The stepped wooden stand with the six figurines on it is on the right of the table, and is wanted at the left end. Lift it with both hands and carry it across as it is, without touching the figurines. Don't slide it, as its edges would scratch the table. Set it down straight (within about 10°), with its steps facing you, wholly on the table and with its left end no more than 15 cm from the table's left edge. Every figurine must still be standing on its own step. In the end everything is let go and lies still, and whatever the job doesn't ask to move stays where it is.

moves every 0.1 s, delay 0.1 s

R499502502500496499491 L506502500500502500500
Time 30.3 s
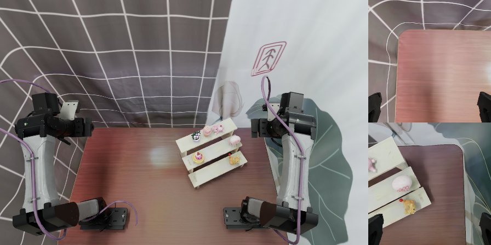C558 R576676346500589547600500500090 L397671350497586551600502504089

R499504504500493498491 L512505499500504500500
R497508509500487497495 L523509498500508501500
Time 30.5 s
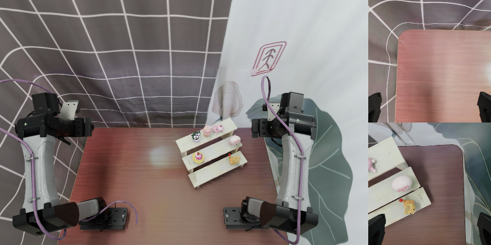C558 R576676346501588547600499501083 L397672350497586551600502503089

R496512512500482496500 L530512496500510501500
R494515515500477495500 L535512495501511502500
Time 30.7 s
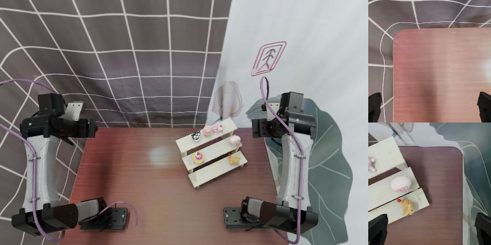C558 R576677347500588547600497506081 L401674350500587550600502498089

R493515517501473494500 L536512495502511501500
R493514518502471494500 L536513496502511501500
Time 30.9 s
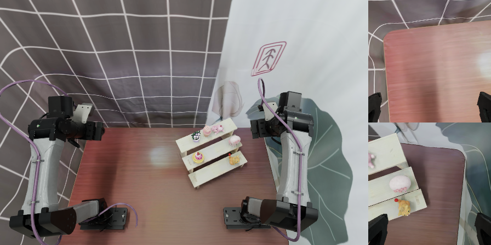C558 R576679350497589546599495516081 L408676349503587549599502489089

R493514519502470494500 L536513497502511501500
R493514519502470494500 L537513498502511502500
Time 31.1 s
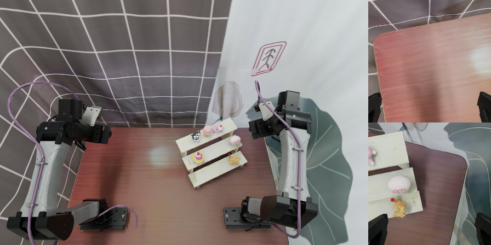C558 R575681352494588546595491529081 L415679349507587549598503481089

R493515518502470494500 L537513498502511502500
R493515517502470494500 L537513498502511501500
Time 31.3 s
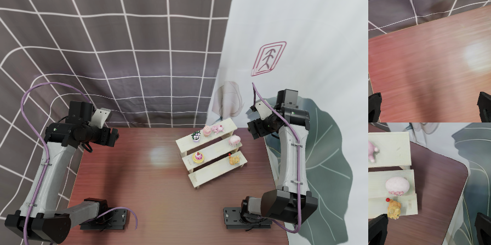C558 R575684355491588546590488542081 L422681348510587548596504473089

R493515517502470495500 L536513498502510501500
R493515517502470495500 L536512499502510501500
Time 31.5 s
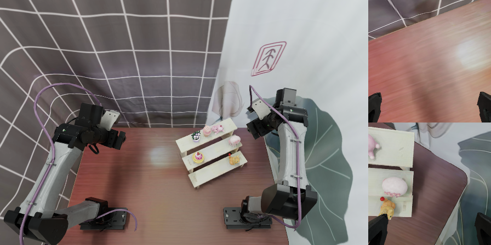C558 R575686358487589545583485553081 L429684348513587547594505465089

R493515517502470495500 L537513499502510501500
R492513517502470495500 L537514500502510501500
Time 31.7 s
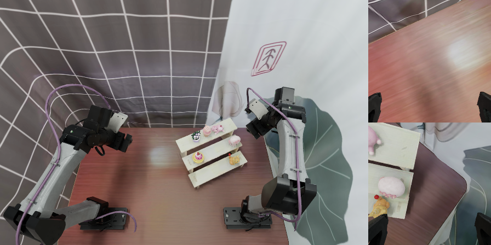C558 R574689361484589543575483564081 L435686347516587547591506458089

R492511517503470495500 L538517500501511502500
R491509518503470495500 L538518500501511502500
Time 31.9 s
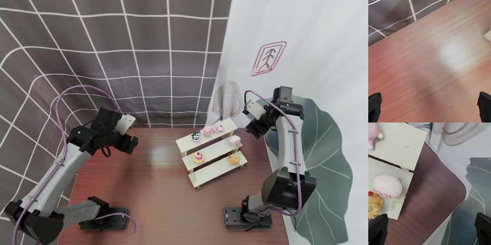C558 R574692363481590540565481574081 L442688346519587546587506452089

R491508518504469495500 L538518501501511502500
R489509518504469495500 L538517500501511501500
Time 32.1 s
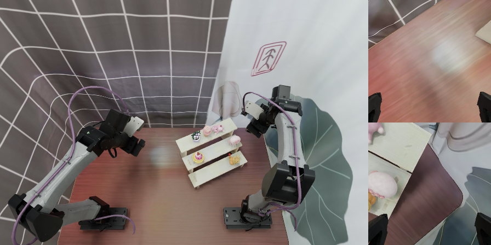C558 R574694366479590538554479581081 L449690346522587545583507445089

R487510517503469496500 L539517501501511501500
R485511516503469496500 L540517500501512502500
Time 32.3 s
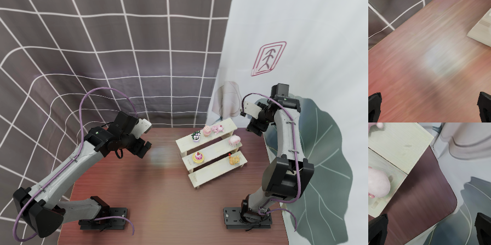C558 R574697369477590536542476588081 L455693345525587543579508439089

R485511516503469496500 L540518500501512502500
R485513514502469496500 L540518499501513502500
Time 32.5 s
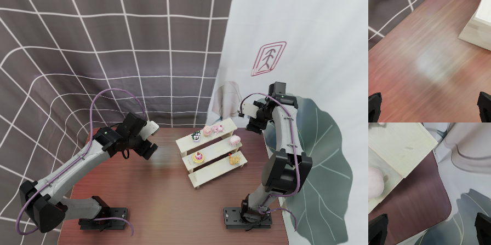C558 R573699372474591533528474592081 L462696345527587541575508434089

R484513514502469496500 L540516500502513502500
R483513511502471496500 L538513500502513502500
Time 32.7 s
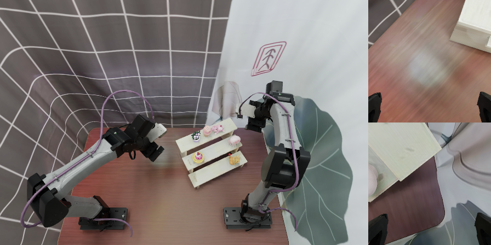C558 R572701375473591531514472595081 L468699344529588539570509429089

R484512508501474497500 L535510501502512501500
R485510506501477498500 L530504502503510500500
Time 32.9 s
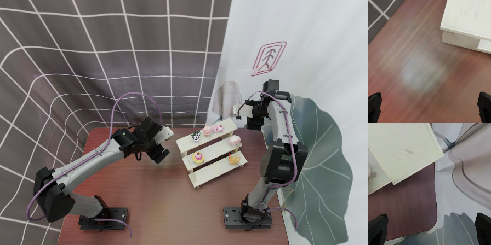C558 R570704378472592529501470596081 L474703343529589536564509424089

R489505504500484500500 L522498503503507499500
R489505502499486500500 L519497503503506498500
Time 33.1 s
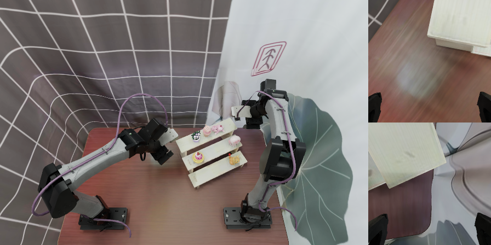C558 R569705380471592527491469595081 L478705343530589535561510421089

R489504501499488501500 L518498503502506499500
R488505500498489501500 L518499502501506499500
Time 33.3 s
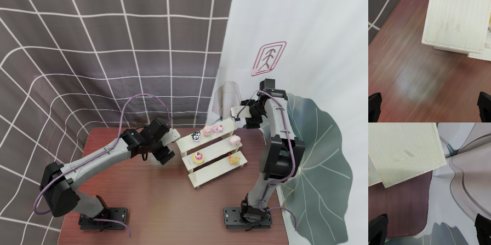C558 R569706381471592527485468594081 L480705344531588535559511420089

R488506498498490501500 L517500501501505500500
R489506499498491501500 L515499500501505499500
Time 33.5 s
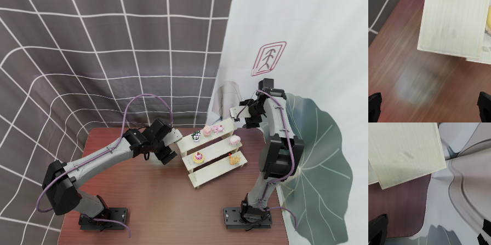C558 R568707381471592526481468593081 L482705344532588535557511419089

R490504498498493501500 L512498500501504499500
R491504499497493501500 L512498501501504499500
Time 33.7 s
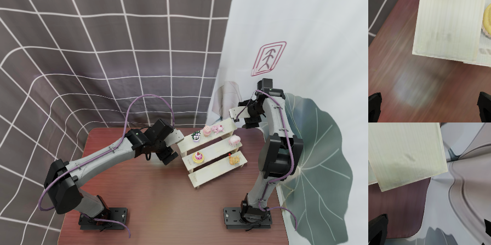C558 R567707382470592525478468592081 L483706344532588534556512418089

R491505499497493501500 L513498501501504499500
R491505499497493501500 L514499500500504499500
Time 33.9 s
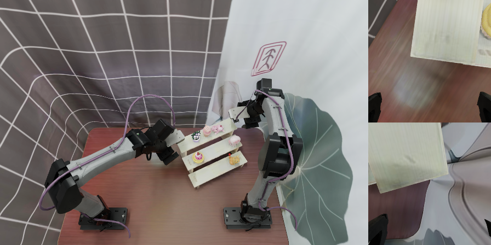C558 R567707382470592525475468591081 L484706344532588534555512417089

R492505496497494501500 L512498500500504499500
R493503496497496502500 L509497500
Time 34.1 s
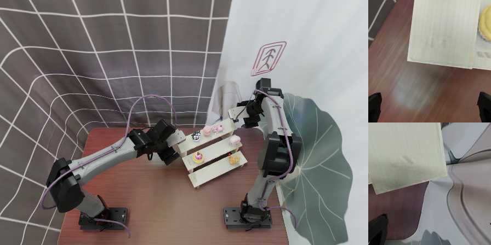C558 R566708383470592524473468591081 L485706344533588534554512417089

R493502496497497502500 L508496500
R494502496497497502500 L507496499
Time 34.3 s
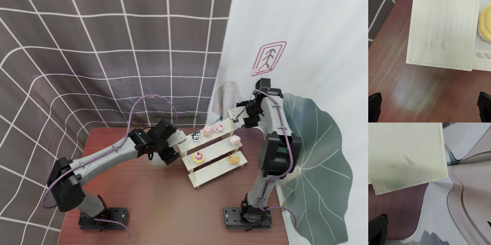C558 R566708383470592524472468590081 L485707344533588534553512416089

R494502496497497502500 L507496499
R494502496497498502500 L507497499
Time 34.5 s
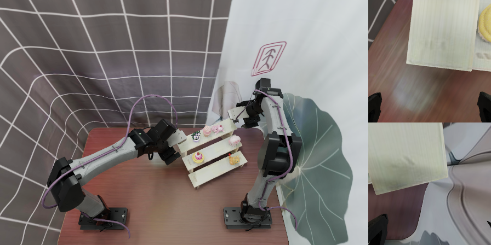C558 R566708383470592524472468590081 L485706344533588534553512416089

R494502496497498502500 L507497499
R494502496496498502500 L507497499
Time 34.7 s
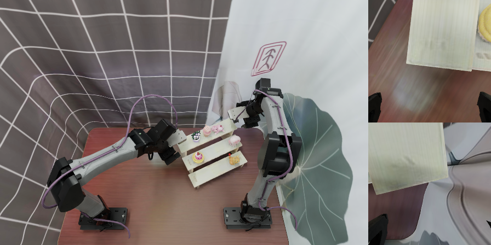C558 R566708383470592524471467590081 L485706344533588534553512416089

R494502496497498502500 L507497499
R494502496497498502500 L507497499
R493502495496498502500 L506497499
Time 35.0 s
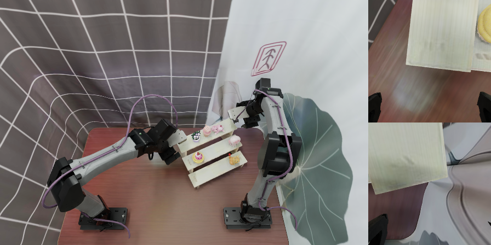C558 R566708383470592524471467590081 L486706344534588534553512416089

R493502495496498502500 L503499499
R494502495496498502500
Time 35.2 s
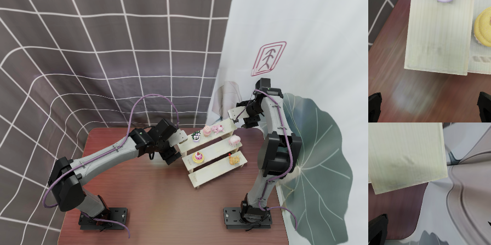C558 R566708383470592524471467590081 L487706344534588534552512416089

R494502495496498502500
R494502495496498502500
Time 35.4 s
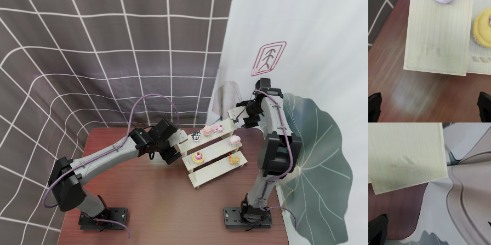C558 R566708383470592524471467590081 L487706344535588533552512415089

R489508492494497503500 L505506502499500501500
R485513489493496503500 L509510505498500502500
R483516488492495503500 L512512506498501503500
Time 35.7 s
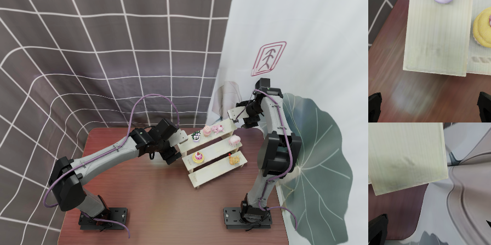C558 R565709383469593522470468590081 L488707345534588533552512415089

R486513488493496503500 L509508504
R487514488493496503500 L507505503
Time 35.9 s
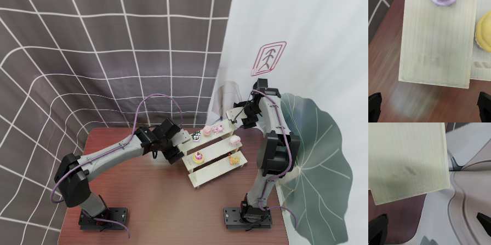C558 R564710382469593521469469590081 L490709345533589531551511415089

R488515487493497503500 L505503502500500501500
R487515487492497503500 L506504503
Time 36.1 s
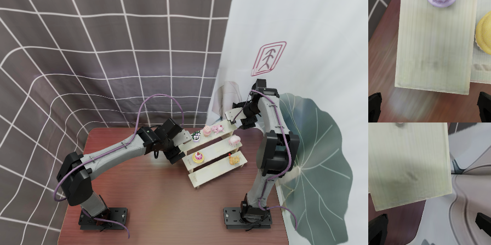C558 R563711382469593520468470590081 L491710346532589531551511415089

R487515488492497503500 L507506504499500501500
R488514489493497503500 L506507504
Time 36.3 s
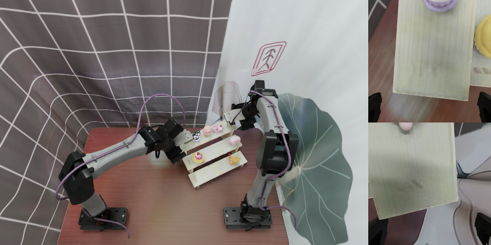C558 R562712381468593518467472590081 L492710346532590530550511414089

R488514488493497503500 L506506504499500502500
R488513488493497503500 L504504502
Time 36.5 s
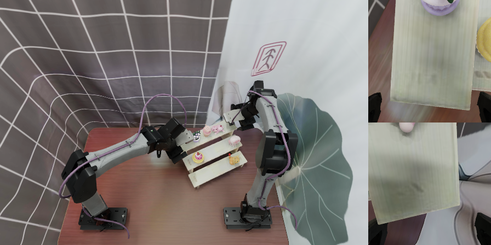C558 R561713381468593517466472590081 L493712347532590530550511414089

R490511489494498503500 L502502501
R492509490495498503500
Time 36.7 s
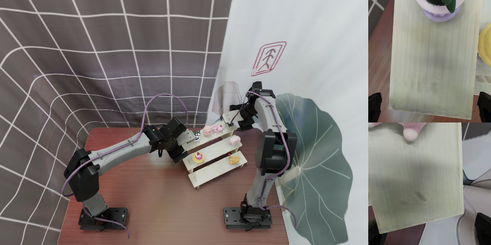C558 R560714380468594515465473590081 L494712347531590530550511414089

R494508491495499503500 L498501500
R494506492495499503500 L498501500
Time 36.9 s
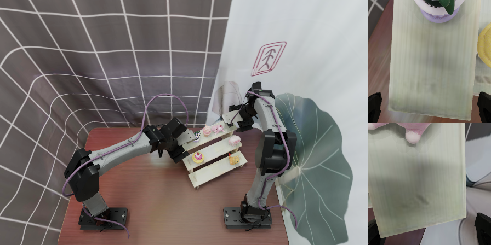C558 R560714380468594514465474590081 L494712347532590530550511414089

R494506492496499503500 L498501500
R494506492496499503500 L498502500
R494506492496499503500 L498502499
R494506492496499503500 L498502499
R495506492496499503500 L498502499
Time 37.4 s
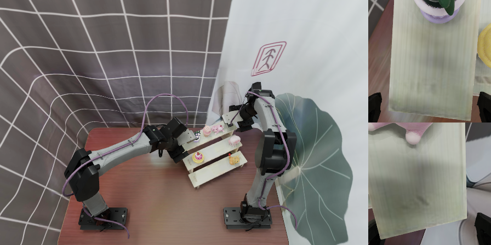C558 R560715380467593514465474590081 L494712347532590530550511414089

R495505493496499502500 L498502499
R497503495497499501500 L498502499
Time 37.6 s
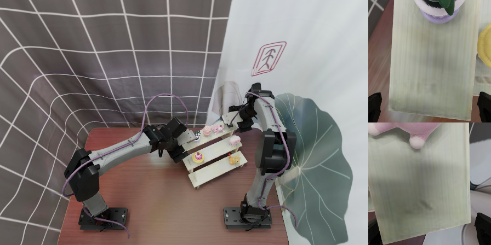C558 R559715379466593513466475590081 L494712347532590530550511414089

R497502495497499501500 L498502499
R497502495497499501500 L498501500
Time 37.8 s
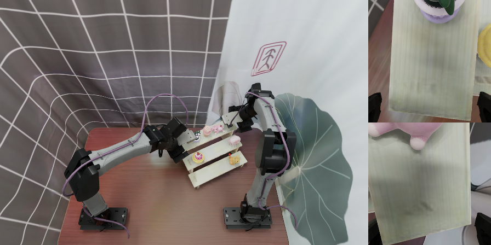C558 R559715379466593513465475590081 L494712347531590530550511414089

R497502495497499501500
R498502496
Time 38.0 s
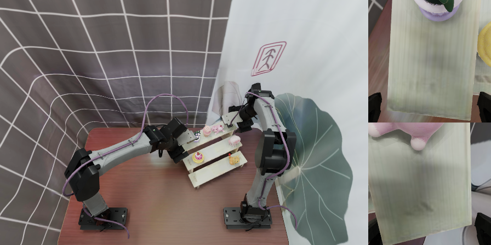C558 R559715379466593513465475590081 L494712347531590529550511414089

R498502496
R498501496
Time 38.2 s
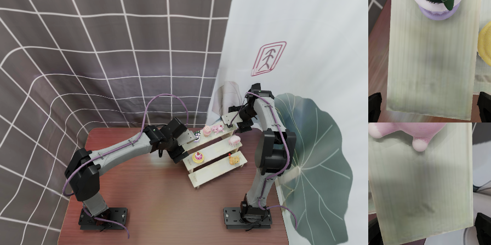C558 R559716378466593512465476591081 L494713347531591529550511414089

R498500497
R498499498
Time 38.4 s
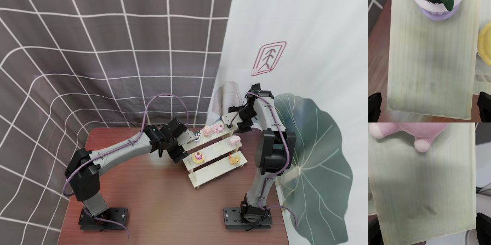C558 R559716378466593511465476591081 L494712347531591529550511414089

R498499498
R499499498
R499499498
R499499498
R499499498
R499499498
R499499498
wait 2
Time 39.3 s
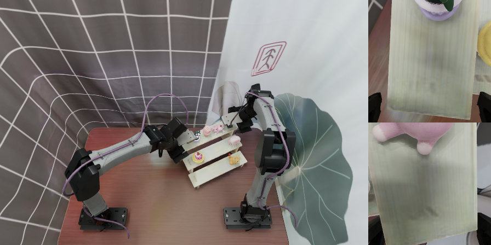C558 R558716378465593510465477591081 L494712347531591529550511414089

hold
hold
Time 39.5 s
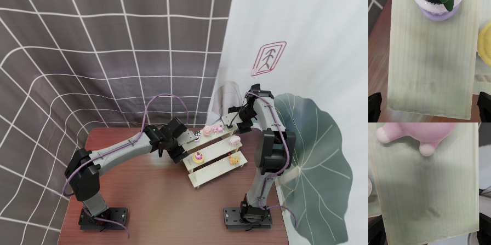C558 R558716377465593510465477591081 L494712347531591529550511414089

hold
hold
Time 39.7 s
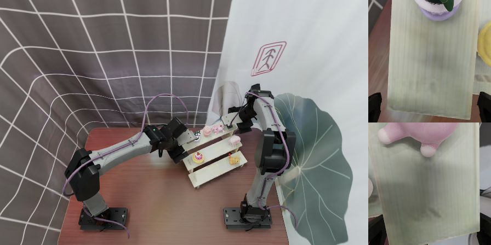C558 R558716377465593510465477591081 L494712347531591529550511414089

R500499502501500500460 L500500500500500500460
R500499502501500500460 L500500500500500500460
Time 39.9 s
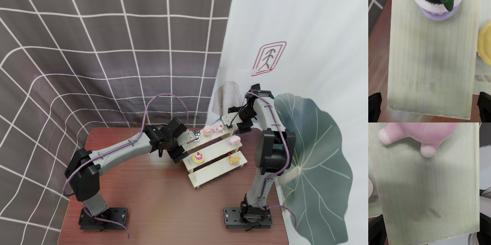C558 R558716377465593510465477591074 L494712347531591529550511414080

R500500500500500500460 L500500500500500500460
R500500500500500500460 L500500500500500500460
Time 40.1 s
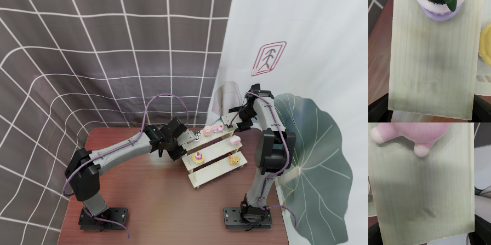C558 R558716378465593510465477591066 L494712347531591529550511414066

R500500500500500500460 L500500500500500500460
L500500500500500500460
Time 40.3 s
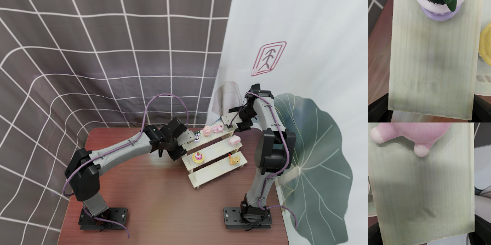C558 R558716378465593510465477591066 L494712347531591529550511414066

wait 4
R500493500 L500494500
R500487500 L500487500
R500475499 L500476500
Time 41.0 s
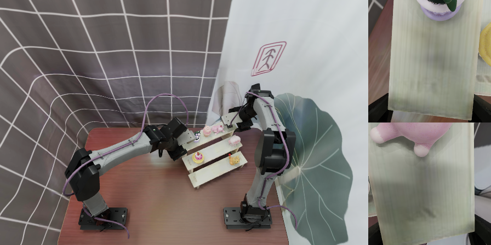C558 R558716378465593510465477591066 L494712347530591529550511414066

R500465498 L499466499
R498459497 L496461499
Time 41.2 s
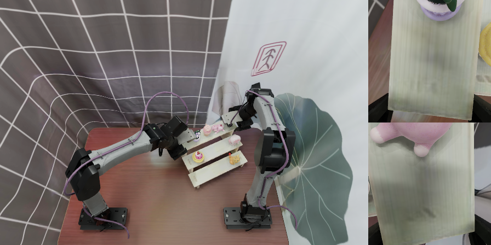C558 R558714378465593510464477590066 L494709347530591529550511414066

R496460495 L493462499
R489468492499502500490 L486469498500503499490
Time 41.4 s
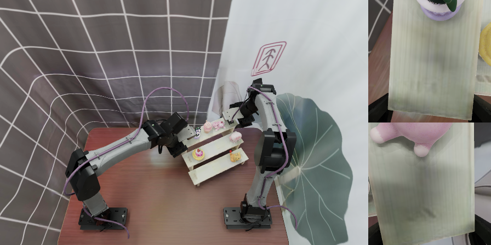C558 R558708379465593511464476590066 L494704348529591530550512415066

R482475490499503500490 L478475497499504499490
R471482488498505500490 L467482498499505499490
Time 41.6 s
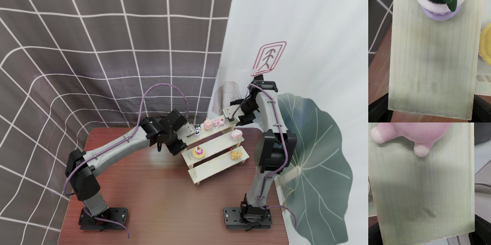C558 R557704379465593512464475590066 L493700348530591530550512414066

R465484486499506500490 L459485498500506499490
R461484485500507500490 L455487500501507499490
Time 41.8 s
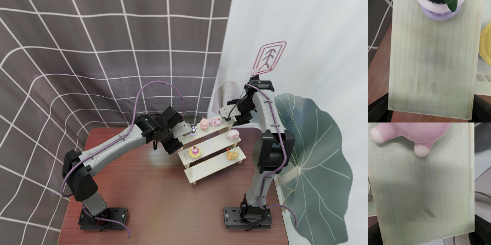C558 R553704379465593510466477591066 L488699349529592528549511413066

R461484484501508500490 L454489501503509498490
R471483485502508499490 L464490502503508498490
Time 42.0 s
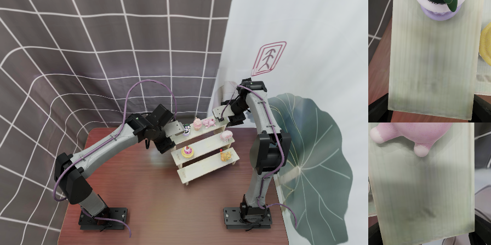C558 R545704378464593509468478592066 L480699349529592526547510412066

R471483486503508499490 L465491503504509497490
R470484486503509499490 L464492504504509497490
